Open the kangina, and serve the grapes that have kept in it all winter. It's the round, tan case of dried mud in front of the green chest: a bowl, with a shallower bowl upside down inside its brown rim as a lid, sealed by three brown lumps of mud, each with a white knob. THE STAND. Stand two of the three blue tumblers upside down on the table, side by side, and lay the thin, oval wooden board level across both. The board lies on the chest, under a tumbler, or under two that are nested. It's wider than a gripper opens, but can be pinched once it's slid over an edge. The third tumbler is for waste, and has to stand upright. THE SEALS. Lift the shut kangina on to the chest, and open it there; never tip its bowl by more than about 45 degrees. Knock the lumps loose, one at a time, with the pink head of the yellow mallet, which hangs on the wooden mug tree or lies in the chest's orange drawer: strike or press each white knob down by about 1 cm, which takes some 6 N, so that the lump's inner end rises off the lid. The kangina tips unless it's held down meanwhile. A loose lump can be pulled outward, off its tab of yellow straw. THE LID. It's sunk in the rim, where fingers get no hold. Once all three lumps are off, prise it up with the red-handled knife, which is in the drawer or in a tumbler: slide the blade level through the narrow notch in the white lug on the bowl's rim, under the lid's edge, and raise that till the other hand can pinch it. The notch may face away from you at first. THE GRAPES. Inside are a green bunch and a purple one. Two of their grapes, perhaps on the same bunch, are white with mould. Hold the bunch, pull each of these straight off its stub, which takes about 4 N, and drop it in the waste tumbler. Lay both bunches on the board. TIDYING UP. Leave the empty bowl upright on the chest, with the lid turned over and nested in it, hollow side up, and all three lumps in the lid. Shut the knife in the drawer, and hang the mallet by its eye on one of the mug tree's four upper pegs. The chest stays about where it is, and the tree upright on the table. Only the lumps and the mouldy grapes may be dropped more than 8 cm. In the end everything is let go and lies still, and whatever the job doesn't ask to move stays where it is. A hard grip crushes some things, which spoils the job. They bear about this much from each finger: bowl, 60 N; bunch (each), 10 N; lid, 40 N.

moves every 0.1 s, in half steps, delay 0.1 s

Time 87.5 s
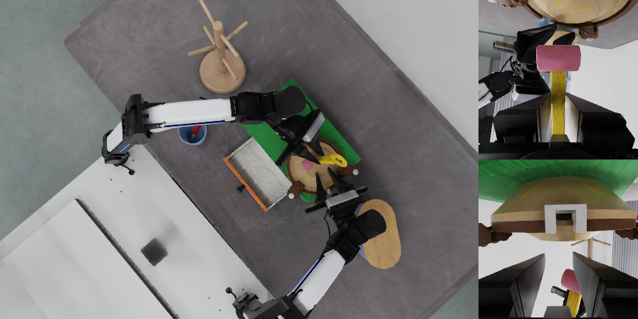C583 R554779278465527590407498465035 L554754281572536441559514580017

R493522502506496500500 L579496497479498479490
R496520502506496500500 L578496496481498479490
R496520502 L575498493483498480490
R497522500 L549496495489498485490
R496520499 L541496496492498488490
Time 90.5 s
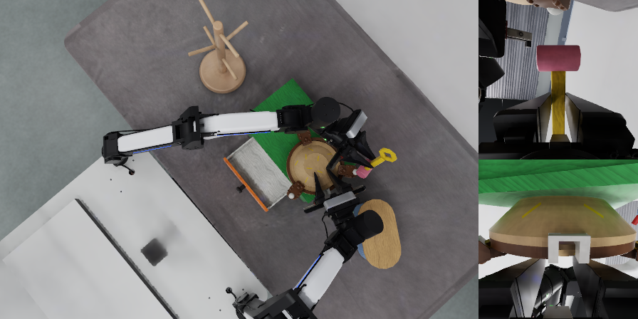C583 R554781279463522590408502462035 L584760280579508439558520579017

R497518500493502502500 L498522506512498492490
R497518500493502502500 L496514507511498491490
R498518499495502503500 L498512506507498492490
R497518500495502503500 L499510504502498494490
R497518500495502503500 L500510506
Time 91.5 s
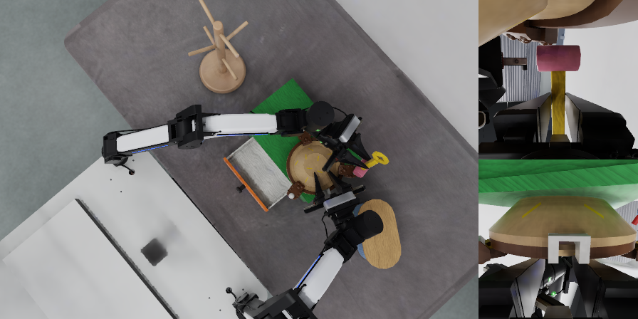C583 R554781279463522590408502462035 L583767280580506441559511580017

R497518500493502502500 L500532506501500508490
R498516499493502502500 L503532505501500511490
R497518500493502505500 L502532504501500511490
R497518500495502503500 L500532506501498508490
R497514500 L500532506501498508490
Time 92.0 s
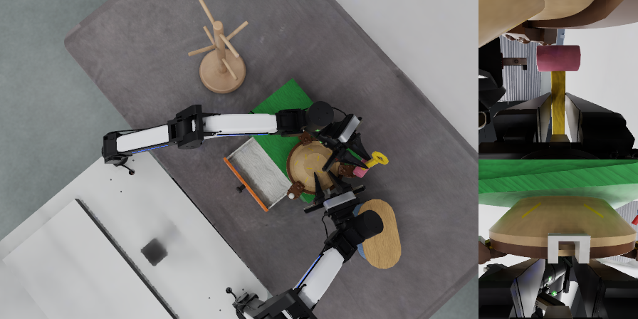C583 R554781279463522590408502462035 L583767280580505441559510580017

R498514499 L502532504501498508490
R498514499495500503500 L502530504499498510490
R497514500495500503500 L502530504501500508490
R496514499495502503500 L500528503501500508490
R498514499 L498524499501502508490
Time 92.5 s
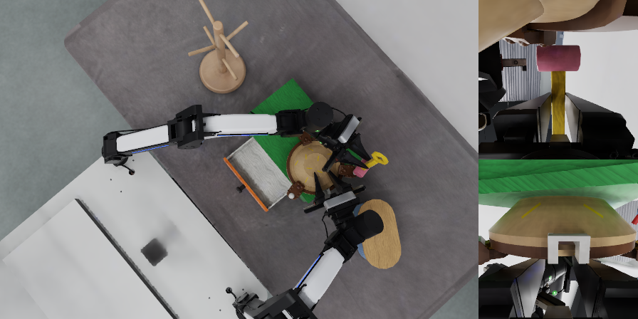C583 R554781279463522590408501462035 L583767280581505441558510581017

R498514499 L498518499499502507490
R497514500 L500508497
R497514500 L500498497
R498514499 L498492499
R498514499 L498492499
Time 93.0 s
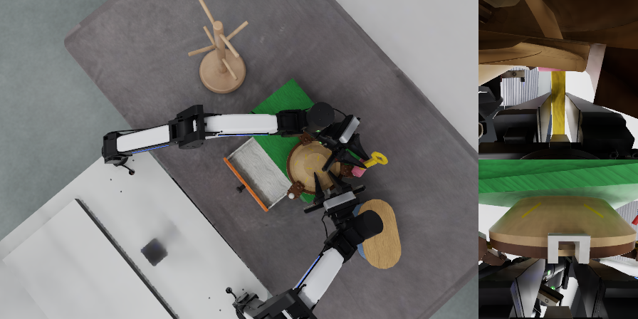C583 R554781279463522590408502462035 L584771281581509442557512581017

R497514500 L498494499
R497514500 L498494499
R498514499 L498494499
R498514499 L498494499
R497514500 L498494496
R497514500 L500494497
R498514499 L498496499
R498514499 L498472499
R498514499 L498446499
R498514499 L497424500
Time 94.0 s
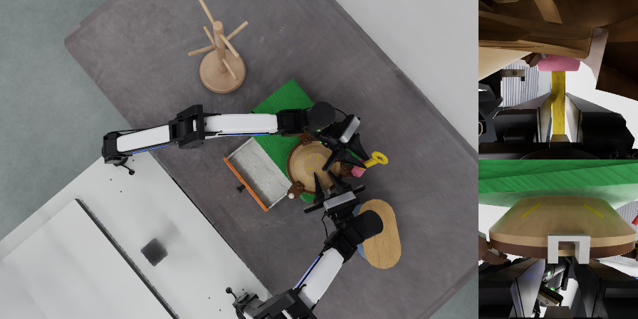C583 R554781279463522590408502462035 L583770281580511441558514580017

R498514499 L502406504501496490490
R498514499 L503408505502494489490
R497514500 L503424503502494489490
R497514500 L503452503502494491490
R498514499 L506468502502494491490
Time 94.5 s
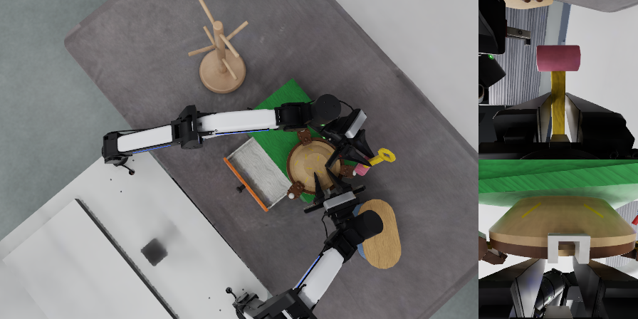C583 R554781279463522590408502462035 L583758281579512440559515580017

R498514499 L487466518502496489490
R497514500 L468458534503500487490
R498514499 L452438546503502481490
R498514499 L446426559504502477490
R497514500 L451436550505502478490
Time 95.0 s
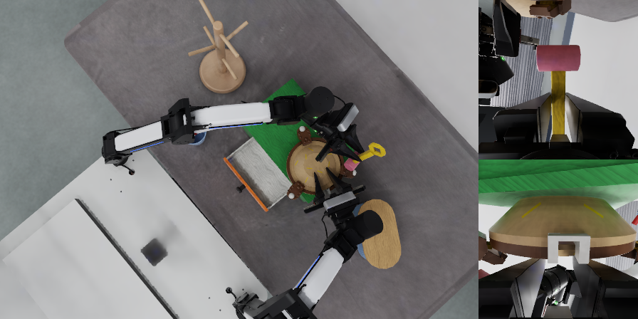C583 R554781279463522590408502462035 L575759286576514437561519577017

R497514500 L450452546507504480490
R498514499 L447460544506506481490
R498514499 L448460545506504481490
R498514499 L450466546507504480490
R497514500 L448474548507504480490
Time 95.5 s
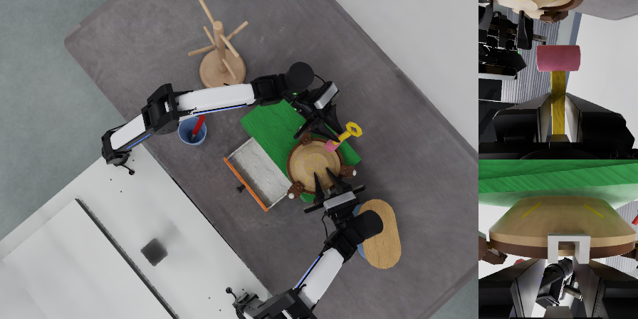C583 R554781279463522590408502462035 L562758297573512432566518573017

R498514499 L453478542507504482490
R498514499 L463478534507502482490
R498514499 L471476525509502481490
R498514499 L477476520507500482490
R498514499 L483474520507498482490
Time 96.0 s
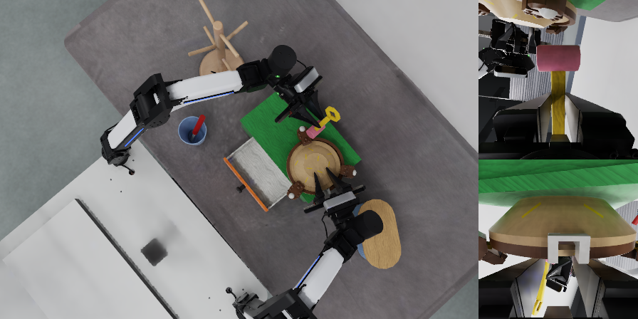C583 R554781279463522590408502462035 L552761306570510429569517570017

R498514499 L490470515509498484490
R498514499 L492468512509498484490
R498514499 L492470509507498485490
R498514499 L491472511507498485490
R497514500 L492474512507498485490
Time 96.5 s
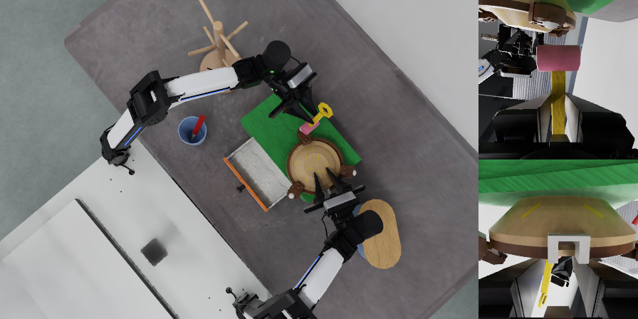C583 R554781279463522590408502462035 L548763308568509427571516569017

R498514499 L492472512507498485490
R498514499 L497470510507496485490
R498514499 L500468506507496485490
R498514499 L505466504510496485490
R497514500 L503466503509496487490
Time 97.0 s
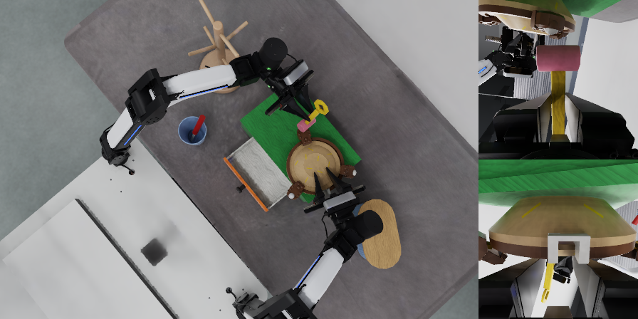C583 R554781279463522590408502462035 L546764310568509427571516568017

R497514500 L504466501507496485490
R498514499 L506464502507496485490
R498514499 L506474502506496490490
R498514499 L503488503504496495490
R498514499 L502494501
